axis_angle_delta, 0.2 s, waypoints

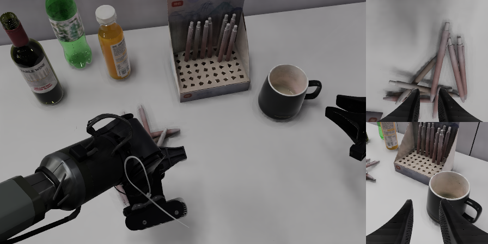R 306 -266 170, 74 57 -36, 61 -79 0, 25. L 259 74 111, 27 0 -96, -14 99 -4, 18. Camera 13 38 697, 49 -7 -87, -13 -99 0

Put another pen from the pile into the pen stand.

right position: 0.0 0.0 0.0; gripper: 2.5
left position: -1.4 1.2 -1.2; rotation: 0.26 0.55 -0.79 4.6; gripper: 1.7
